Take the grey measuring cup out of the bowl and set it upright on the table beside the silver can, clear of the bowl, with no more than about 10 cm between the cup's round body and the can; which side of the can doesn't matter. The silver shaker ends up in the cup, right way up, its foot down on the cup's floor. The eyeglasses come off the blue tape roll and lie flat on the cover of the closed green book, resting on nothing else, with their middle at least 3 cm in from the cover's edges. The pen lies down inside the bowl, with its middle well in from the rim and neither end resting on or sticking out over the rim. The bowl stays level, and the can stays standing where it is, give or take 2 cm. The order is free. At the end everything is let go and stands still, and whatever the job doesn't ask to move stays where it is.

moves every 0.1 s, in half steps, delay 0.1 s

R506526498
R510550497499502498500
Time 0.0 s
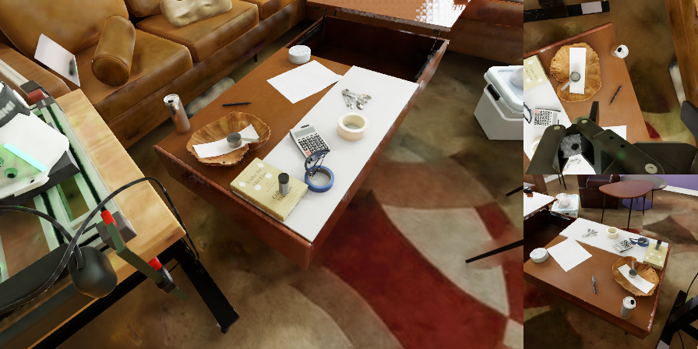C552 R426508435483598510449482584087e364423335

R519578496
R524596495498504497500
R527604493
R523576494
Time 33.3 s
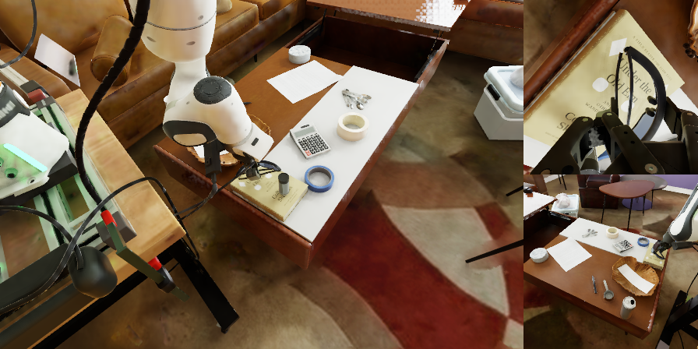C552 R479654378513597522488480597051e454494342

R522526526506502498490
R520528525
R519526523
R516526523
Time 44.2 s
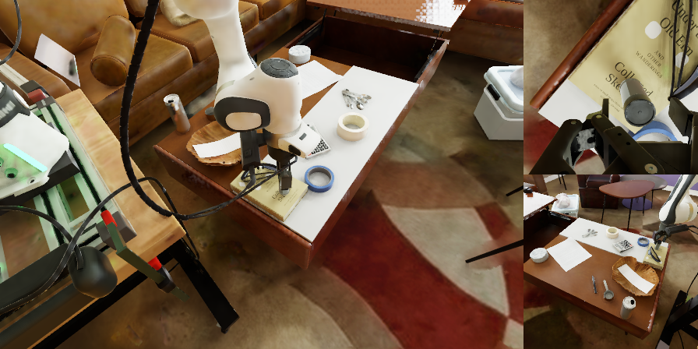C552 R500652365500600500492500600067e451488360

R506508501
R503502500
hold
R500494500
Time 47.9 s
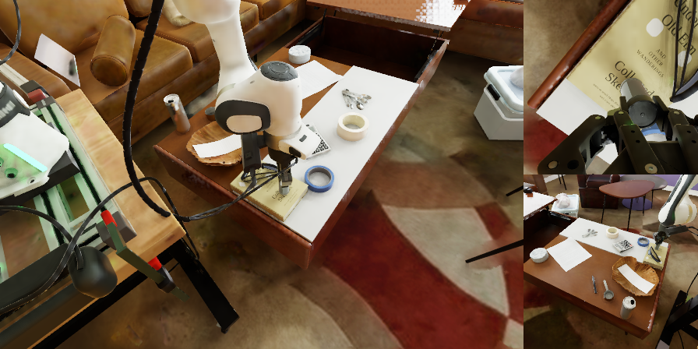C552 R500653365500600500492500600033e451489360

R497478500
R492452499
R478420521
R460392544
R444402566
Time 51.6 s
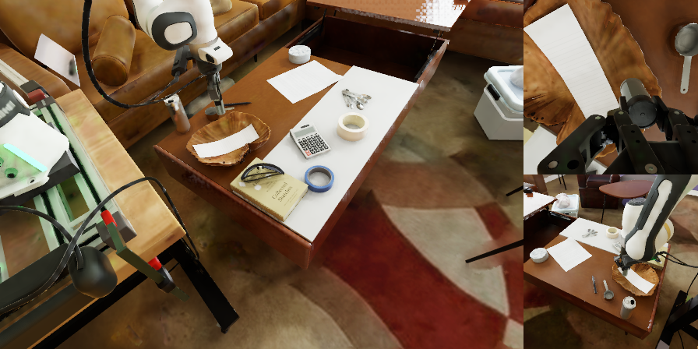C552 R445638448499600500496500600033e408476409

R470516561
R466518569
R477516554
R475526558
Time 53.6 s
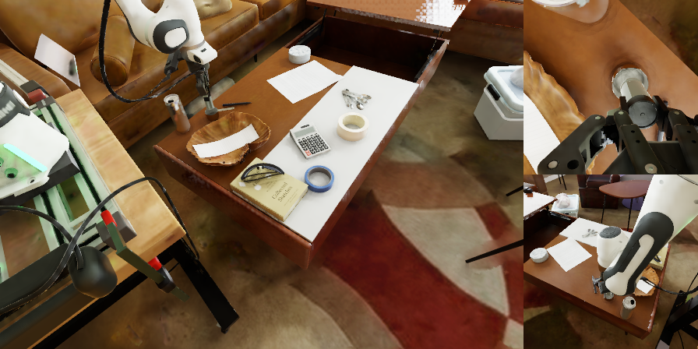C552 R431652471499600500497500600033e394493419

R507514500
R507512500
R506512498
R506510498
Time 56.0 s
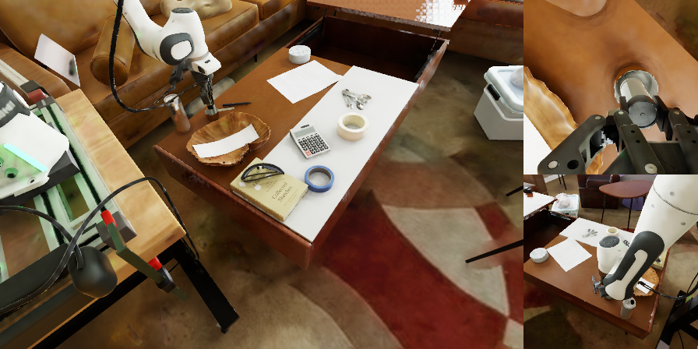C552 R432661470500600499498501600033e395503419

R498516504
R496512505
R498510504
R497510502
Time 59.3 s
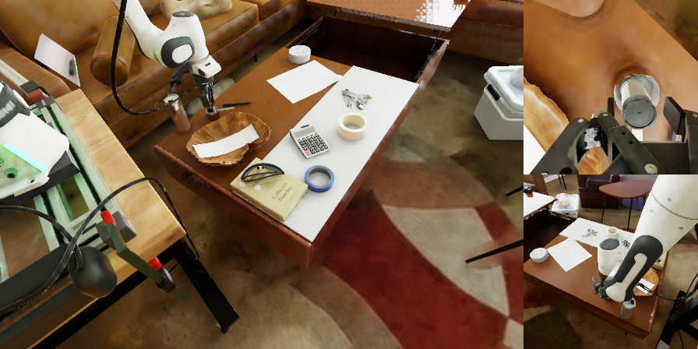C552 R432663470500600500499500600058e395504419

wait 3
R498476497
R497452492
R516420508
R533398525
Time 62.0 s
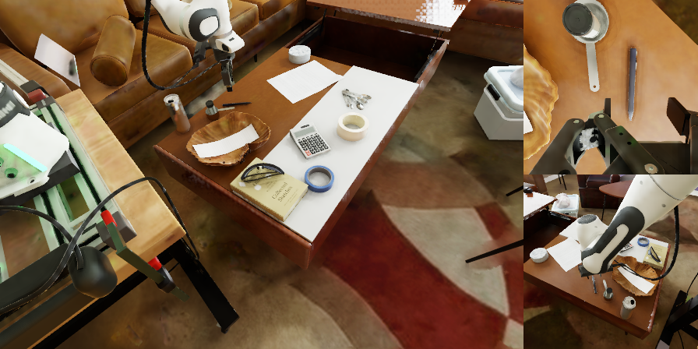C552 R452651486499600500499500600064e403508416

R505516511
R505514511
R505510514
R502504513
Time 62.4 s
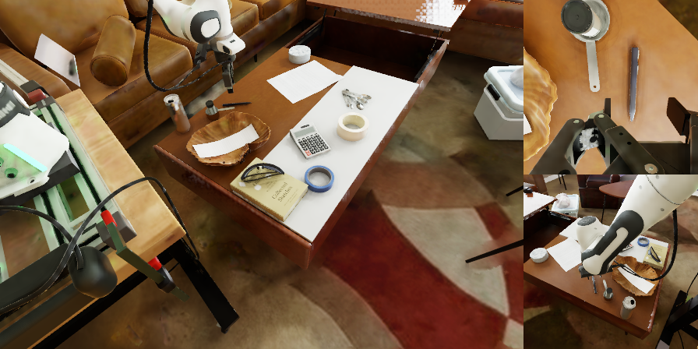C552 R453654486499600499499501600064e403510416

R500498510
R499496506
R500494500
R500496497
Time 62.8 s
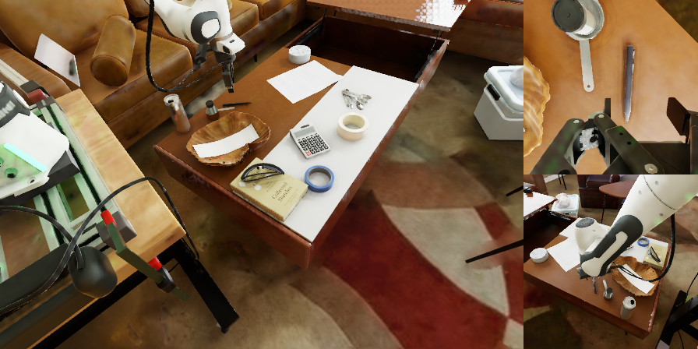C552 R453654488501600500498500600064e402512416

R501496494
R499498496
R498498497
R496498495
R498498497
R498498497
R498498497
R498498497
R498498497
R498496497
R497496500
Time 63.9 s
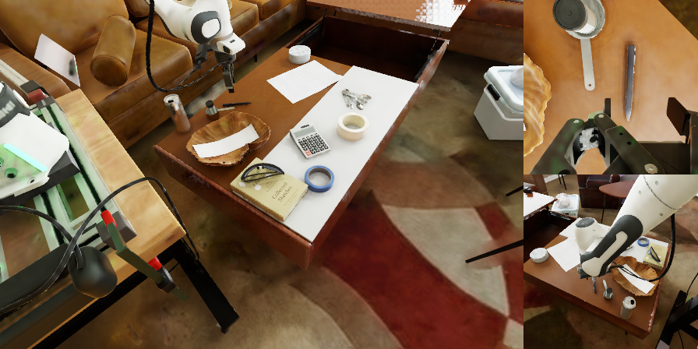C552 R454654487501600499498501600064e402512416

R497496500
R497496502
R497496502
R497498502
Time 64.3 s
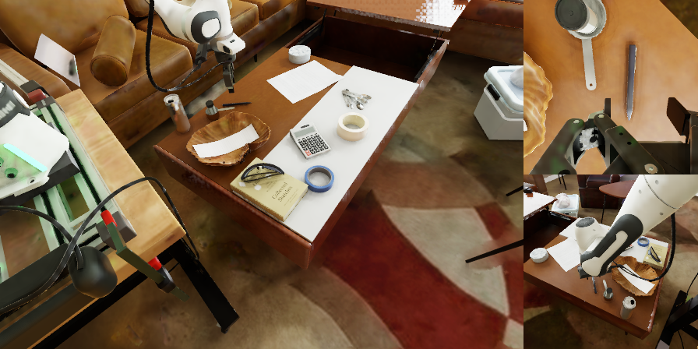C552 R454654487500600499498501600064e402511416

R497500502
hold
hold
hold
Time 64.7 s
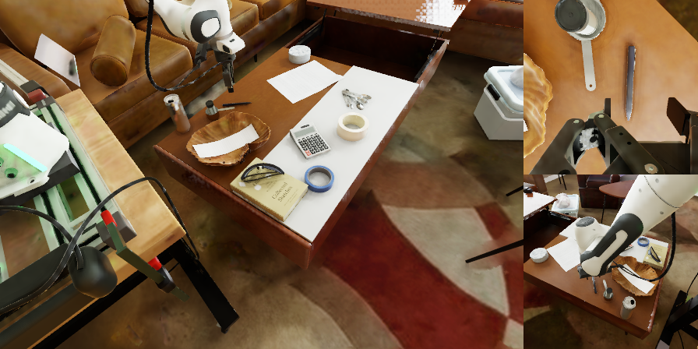C552 R453654487500600499498501600064e402511416

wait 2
R508520504502500499485
R515538507502500499485
R519556506502500499475
R521570509502498499484
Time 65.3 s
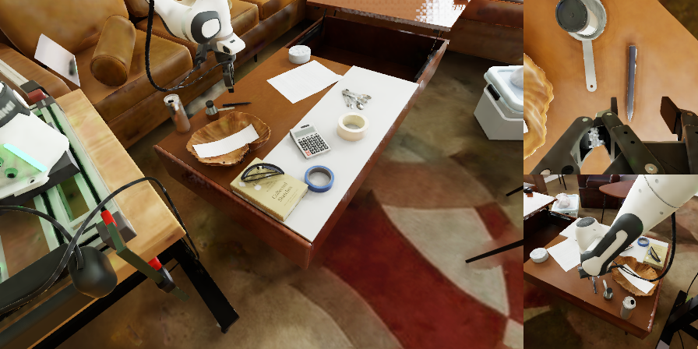C552 R454655487500600499499501600049e403513416

R517574510502498499485
R514572512502498499492
R509564516
R506556515
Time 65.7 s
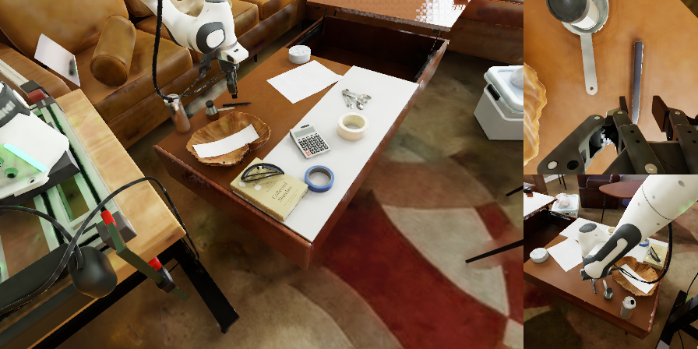C552 R455663486500600500499500600033e404521414

R505548516
R505542514
R504538512
R504534509
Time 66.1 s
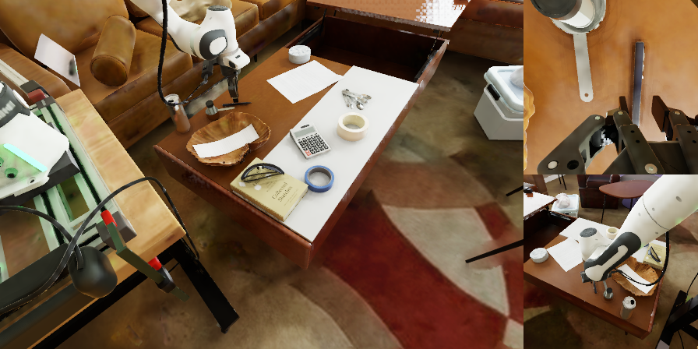C552 R455668487499600501499499600033e405528412

R502530506
R504528505
R502526503e508548477
R502524503
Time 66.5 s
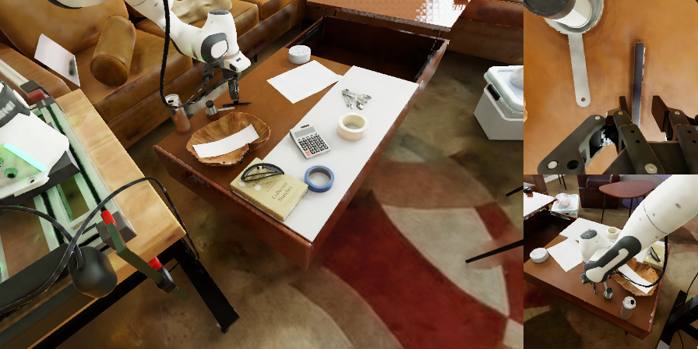C552 R455670487499600501499499600033e405531410

R504522502
R506520501
R503520500
R501520502
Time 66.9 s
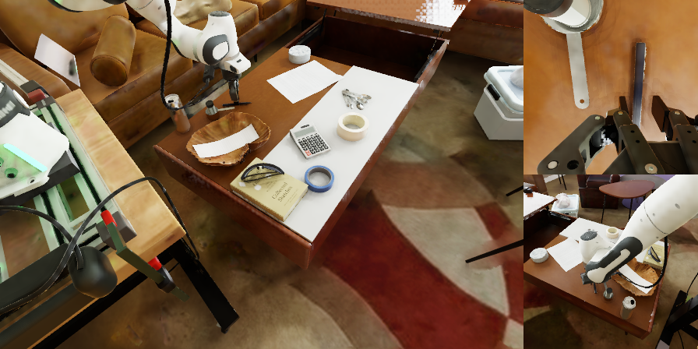C552 R456671487499600501499499600033e406533409

R501518502
R501516502
R503514500
R502514499
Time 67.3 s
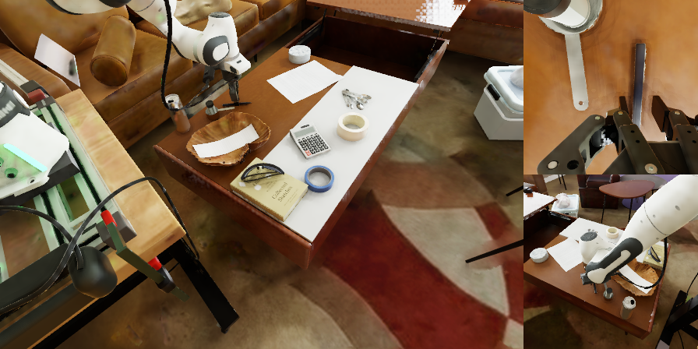C552 R455672486499600500499500600033e406535408

R502510503
R504504509
R503496515
R505492514
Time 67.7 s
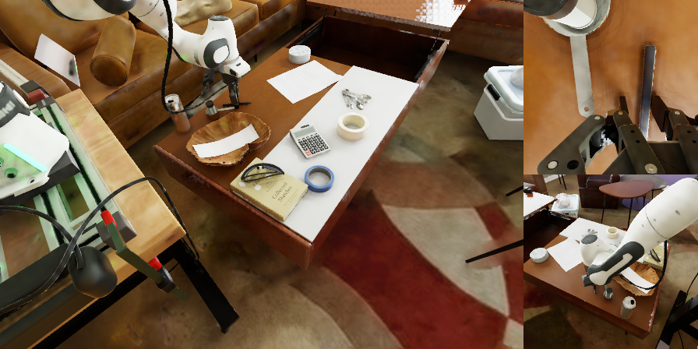C552 R455674486500600500499500600033e406537407

R503494508
R502496503
hold
hold
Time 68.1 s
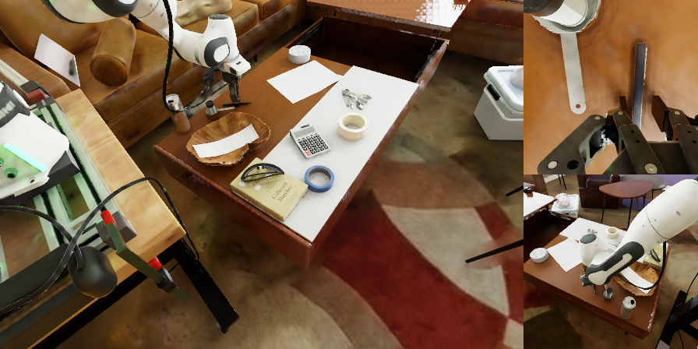C552 R456673488500600501499499600033e406538407

hold
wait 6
R500498497498500501466
R500498497498500501466
R499498498500500500470
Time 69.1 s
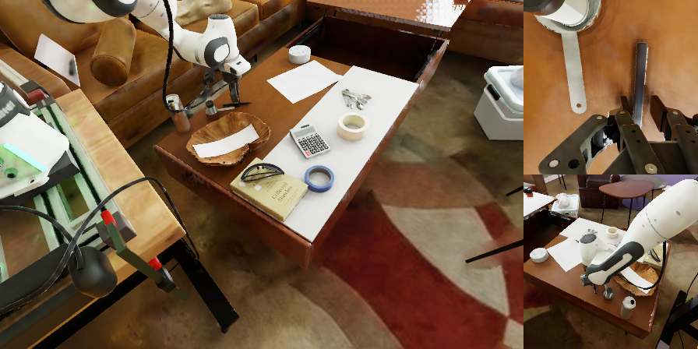C552 R456674487500600500498500600016e406538407

R500498500500500500479
R500498503500500500488
R500498503500500500491
R501498502500500500491
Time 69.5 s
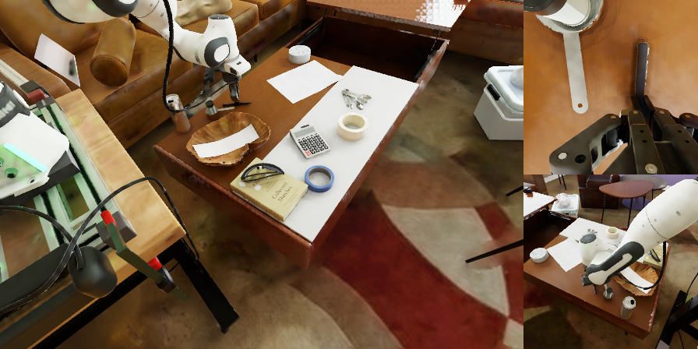C552 R456673487500600500498500600009e406537408

R501498502500500500491
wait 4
R496474498
R494450492
R494408492500496500491
R491372491500494500491
R488358459500488503491
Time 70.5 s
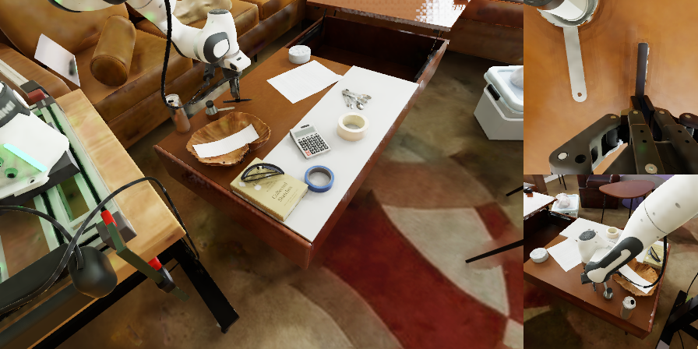C552 R458666489502600501499499600009e406527411

R482358424498486504491
R474398386496484505491
R458448350493484507491
R449490362494488509491
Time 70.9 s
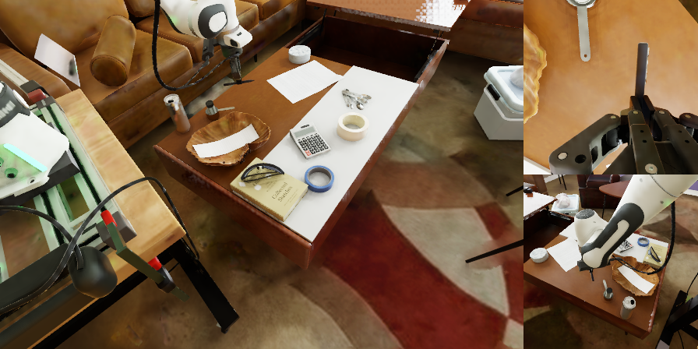C552 R461648481503600499492501600009e407505414

R452502376499488508491
R462494424502490506491
R470486428505488504491
R475480424505488504491
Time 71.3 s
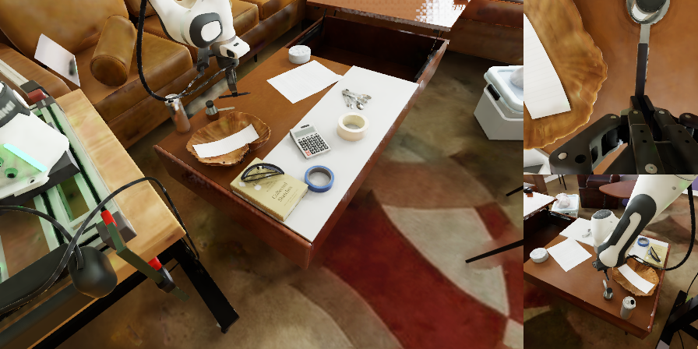C552 R458650468502600497490503599009e409497413

R477482410508486504491
R479482426506488505491
R479482424505488504491
R480482421507486503491
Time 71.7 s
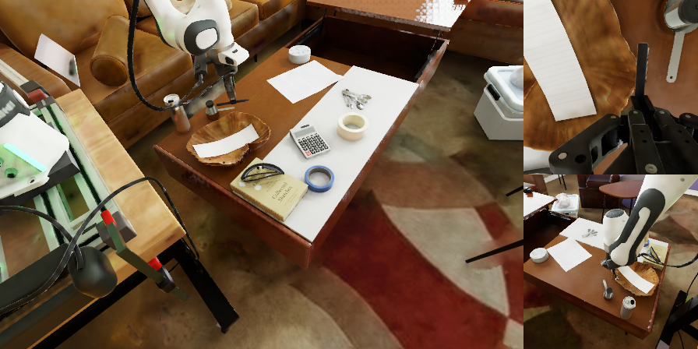C552 R457650455501600497485503599009e413491411

R479482414507484503491
R478482432507486503491
R480486428506486501491
R482490427506486501491
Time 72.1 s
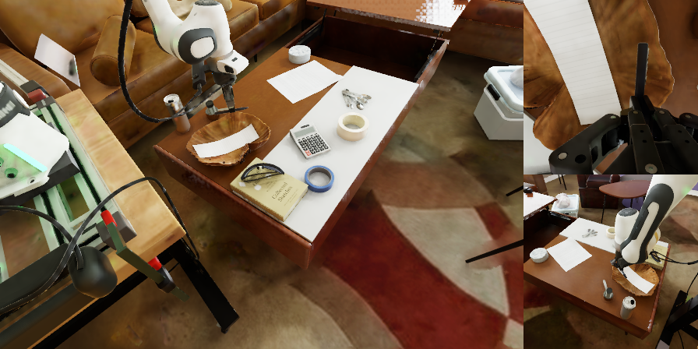C552 R457650444500600497482503598009e416488408

R482496417506484501491
R481494437506486501491
R486514443506486501491
R488530452507486500491
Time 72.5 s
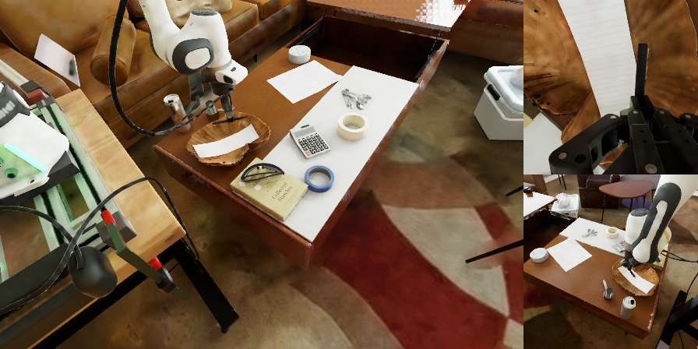C552 R456652432500600497478503598009e421488405

R487540458507486500491
R489556471507486500491
R489562485506488498491
R493558500506490498491
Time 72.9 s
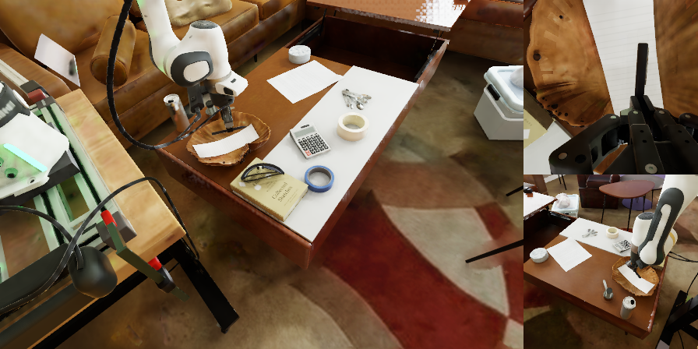C552 R454658424499600497475503597009e424492403

R498552514508490497491
R501546522508492497491
R504540522508492497491
R504530519508494497491
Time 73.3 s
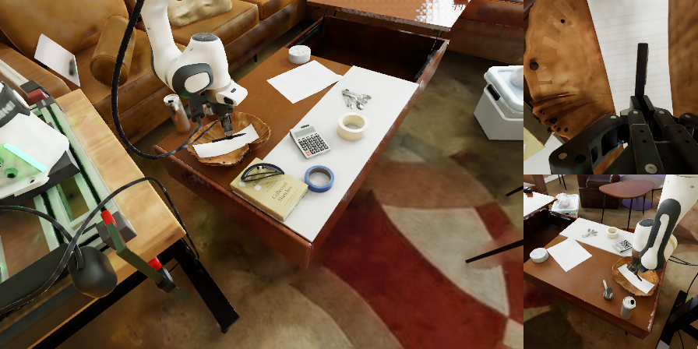C552 R454663424499600497474503596009e425496403

R503528518508494497491
R503526518508494497491
R502524516506494498491
R500522517506494498491
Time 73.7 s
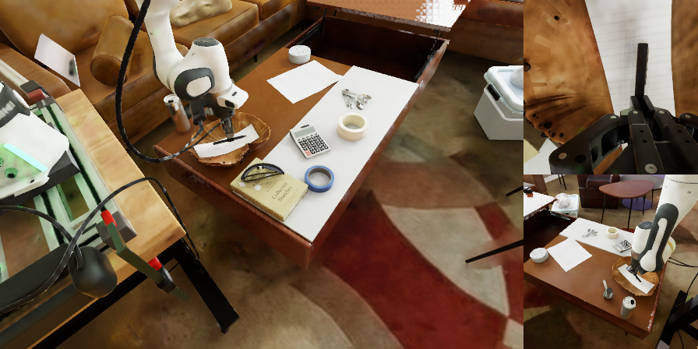C552 R454666425499600497474503596009e425499403

R500522517506494498491
R499520516506494498491
R499520516506494498491
R499516516507494500491
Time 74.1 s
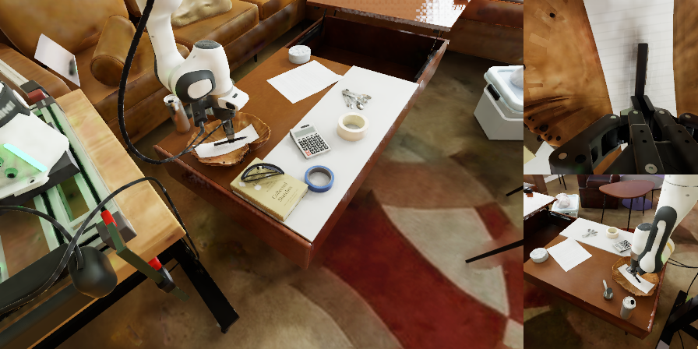C552 R454667425499600497474503596009e425501403

R499514516507494500491
R499510516507494500491
R499508513506494498491
R499508513506494498491
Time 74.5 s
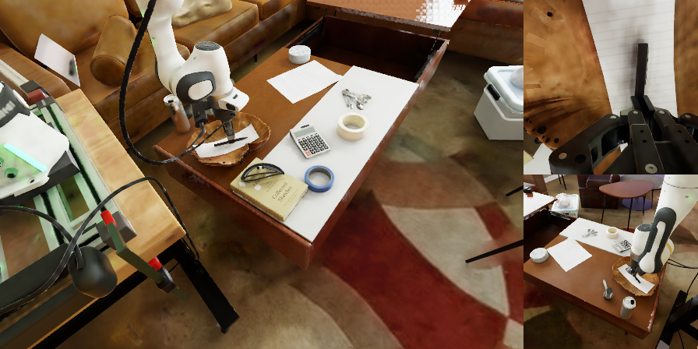C552 R454668425499600497473503596009e426502403

R499508513506494498491
R498508511506494498491
R500506507
R501504504
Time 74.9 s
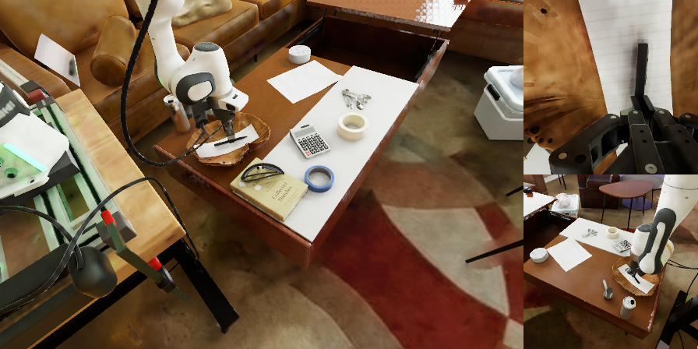C552 R454669426500600499471501596009e426502402

hold
hold
hold
hold
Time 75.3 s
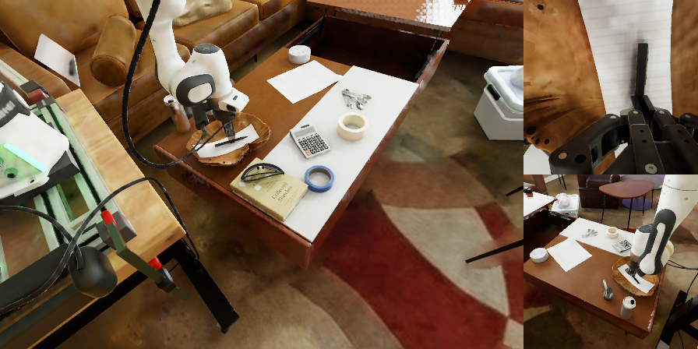C552 R454669427500600500470500596009e427503402

hold
hold
R499498498500502500521
R499498498500502500521
R499498498500502500520
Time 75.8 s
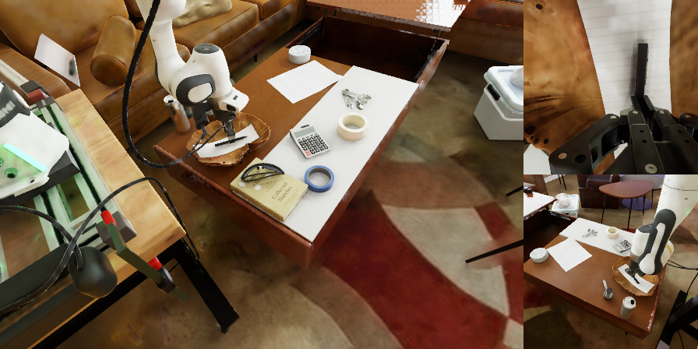C552 R454669427500600500470500596018e427503402

R499498498500502500512
hold
hold
hold
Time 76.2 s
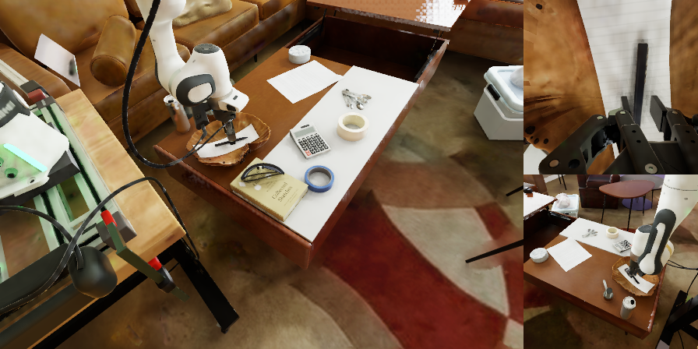C552 R454669427500600500471500596030e427502402

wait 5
R495476494
R491452491
R493410493498500501509
R495374496498500501509
R497354500500500503533
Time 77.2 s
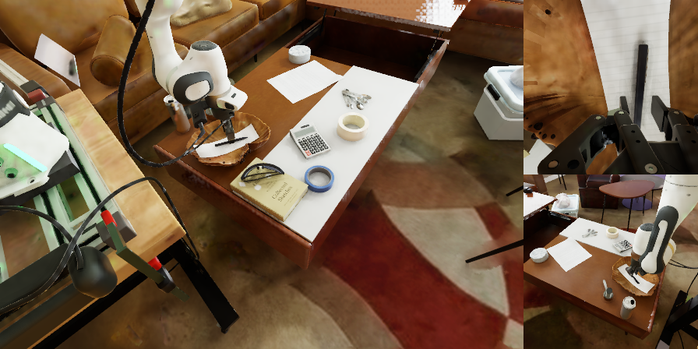C552 R454663426501600501471500596039e426496401

R496348498498500504526
R491368494496500505537
R487392489495500506528
R488420487494500505525
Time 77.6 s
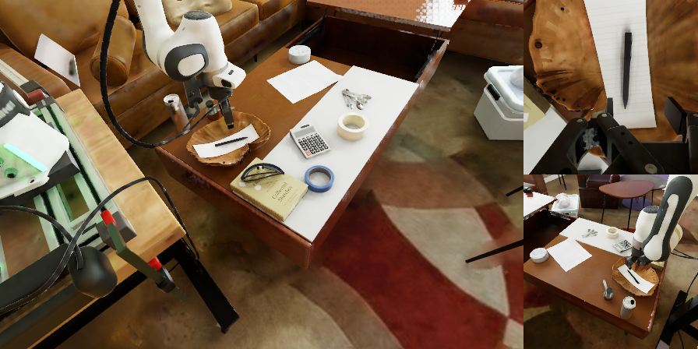C552 R456645428502600502471498596068e424481399

R489442485495500504516
R491460487495500504510
R493470487495500504500
R496480491495500504500
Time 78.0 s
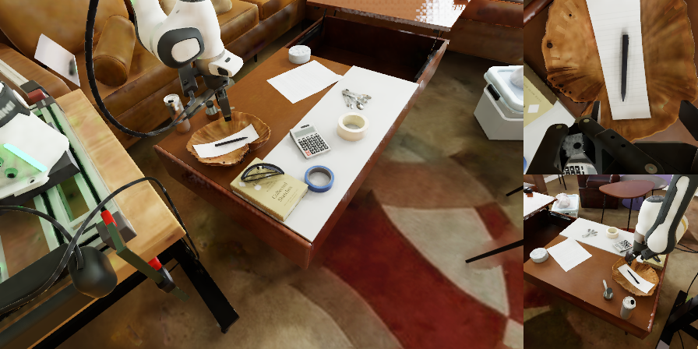C552 R454638427501600502471498596087e423474398

R497484492
R498488494
R499490496
R499490496
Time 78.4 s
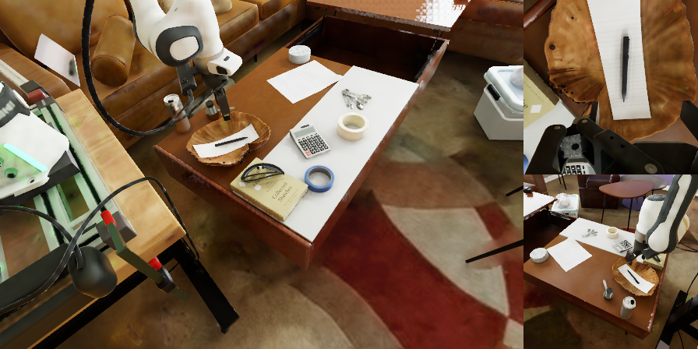C552 R454638427501600502471498596087e423473397

R499490496
R502490496
R503492498
R502494499
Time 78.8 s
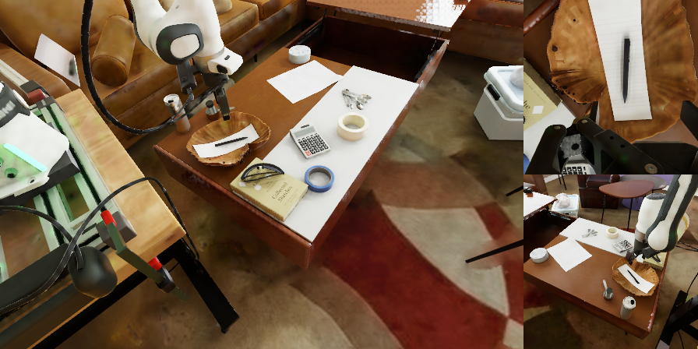C552 R454636427500600500471499596087e422472397

hold
hold
hold
hold
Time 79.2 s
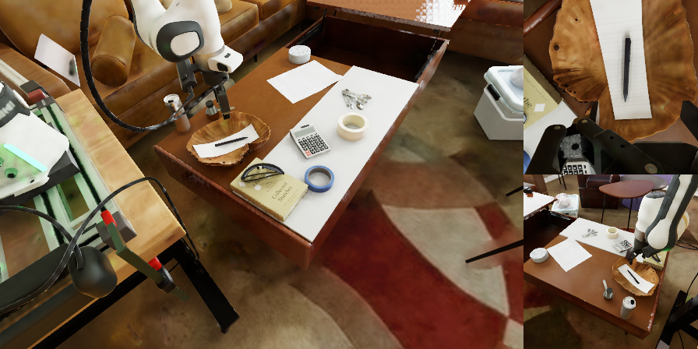C552 R454636427500600500471500596087e422471397

hold
hold
hold
hold
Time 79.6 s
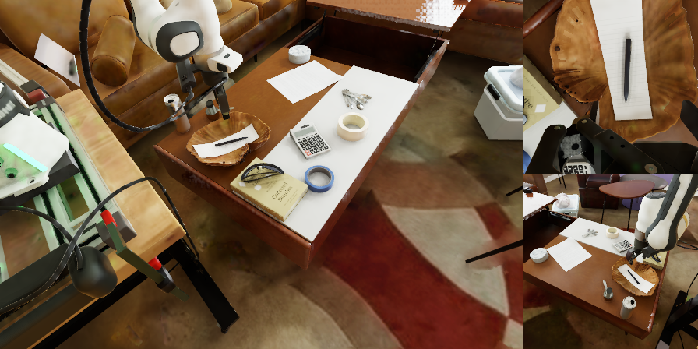C552 R454636426500600500471500596087e422471397

hold
hold
hold
hold
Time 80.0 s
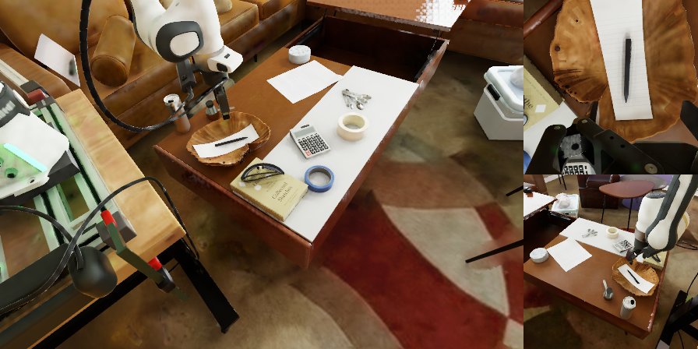C552 R454636426500600500471500596087e422471397

hold
hold
hold
hold
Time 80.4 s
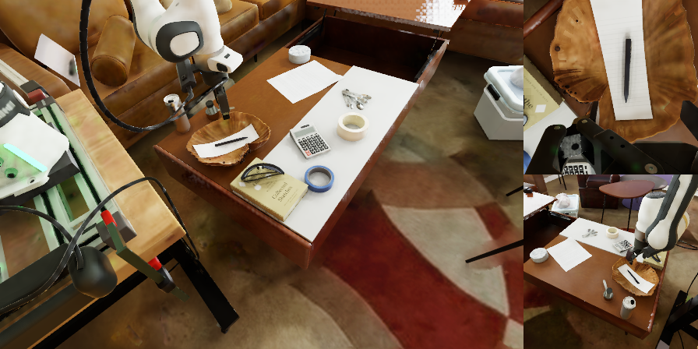C552 R454636426500600500471500596087e422471397

done
